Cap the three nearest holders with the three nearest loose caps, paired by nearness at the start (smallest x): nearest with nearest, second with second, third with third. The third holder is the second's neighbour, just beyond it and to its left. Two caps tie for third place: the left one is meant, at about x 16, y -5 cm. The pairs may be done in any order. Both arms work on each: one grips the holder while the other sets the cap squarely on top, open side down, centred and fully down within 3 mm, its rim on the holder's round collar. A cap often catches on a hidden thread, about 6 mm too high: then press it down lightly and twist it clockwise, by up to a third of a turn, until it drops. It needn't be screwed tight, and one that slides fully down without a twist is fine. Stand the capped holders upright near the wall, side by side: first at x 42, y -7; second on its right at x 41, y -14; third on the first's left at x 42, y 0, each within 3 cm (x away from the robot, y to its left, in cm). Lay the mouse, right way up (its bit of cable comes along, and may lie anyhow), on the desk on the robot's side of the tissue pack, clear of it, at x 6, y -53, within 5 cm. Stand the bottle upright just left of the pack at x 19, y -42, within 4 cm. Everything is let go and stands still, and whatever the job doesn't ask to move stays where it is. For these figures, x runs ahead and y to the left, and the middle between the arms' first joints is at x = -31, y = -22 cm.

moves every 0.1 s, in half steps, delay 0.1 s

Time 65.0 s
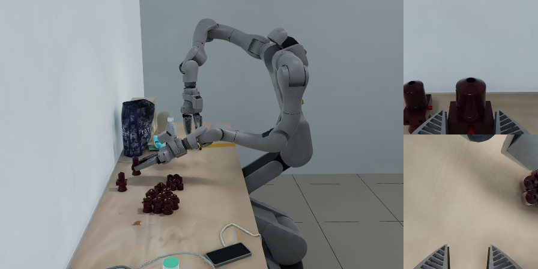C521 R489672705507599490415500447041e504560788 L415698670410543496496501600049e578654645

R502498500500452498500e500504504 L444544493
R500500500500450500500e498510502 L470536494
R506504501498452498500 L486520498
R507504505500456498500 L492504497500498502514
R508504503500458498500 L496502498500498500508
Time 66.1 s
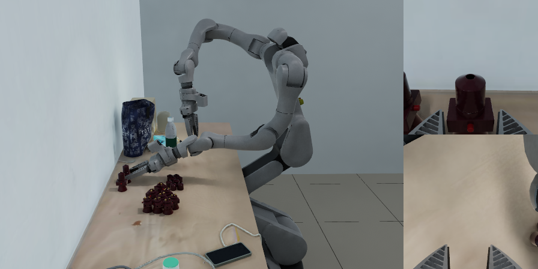C521 R489671705511599495454500411041e503560787 L408706670409542495495501600056e568652647

R504504502 L498496498
hold
hold
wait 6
L516496500
L530488502
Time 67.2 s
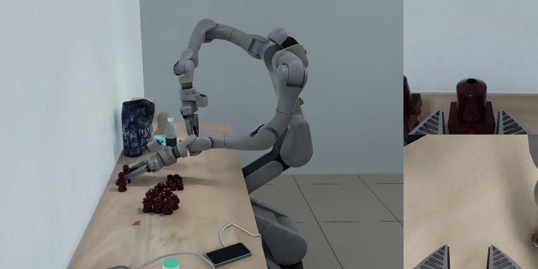C521 R489672706512599495454501411041e503560787 L408704669409541495495501600056e571652647

L556476503
L574466505
Re501482494 L588450506
Re501478492 L594436505
R495492495 L600440486500496498500
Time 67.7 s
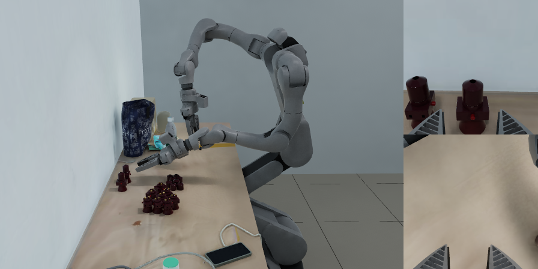C521 R489672706512599495454501411041e503559786 L426692669409541495495501600056e587655646

L605450466500492498500
R494506483 L602474438498488496500
R490512467500500504500 L599494415499484494500
R488528430499498508500 L595504409501484494500
R481540405501496510500 L593506412501484494500
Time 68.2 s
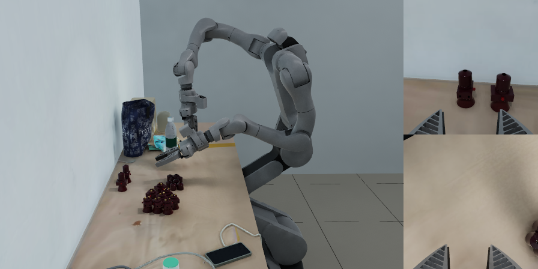C521 R486674698508600494454499411041e502561779 L450684652411543485484501599056e609654646

R479548389501494512500 L593506414501484494500
R478552383500494514500 L593506412501482494500
R476554380500494514500 L591512412501482494500
R476554378500494514500 L589516412502480496500
R481558385501494512500 L568538419502476498500
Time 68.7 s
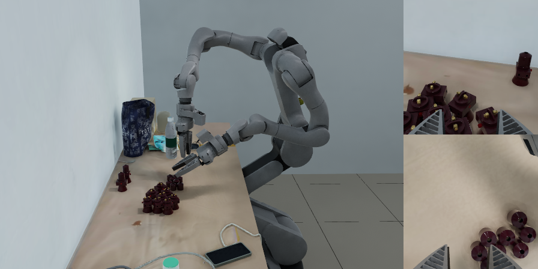C521 R478686666495600494459493409041e501573751 L473686625417547469466502594056e628648647

R487560392501496510500 L549560425502474498500
R499550423502496504500 L528558447502478498500
R508540451e524558452 L514542469502486500500
R505522478e513534479 L503520488500494500500
R509512495 L501504494
